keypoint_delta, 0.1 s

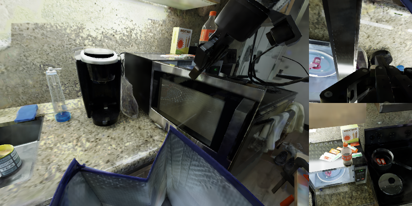R 112 74 347, -35 87 35, -71 0 -71, 0. Camera 365, 3 43 90, 100 -7 0

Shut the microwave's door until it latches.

R503512496499499502499499502
